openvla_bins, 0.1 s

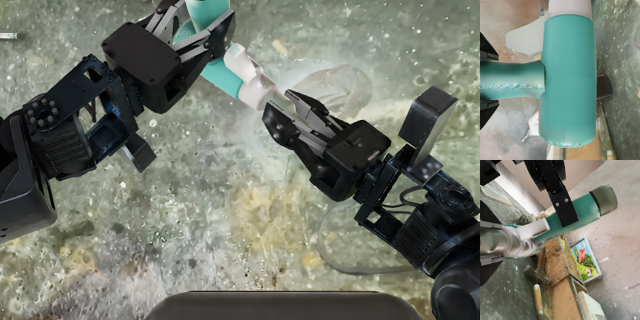R 50 -57 709, -73 -59 33, 64 -43 64, 28. L -33 -160 663, 67 -67 31, -74 -58 34, 42. Camera 857, -6 -21 -98

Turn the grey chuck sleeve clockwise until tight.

128 129 128 108 111 138 54 128 128 128 128 128 128 0
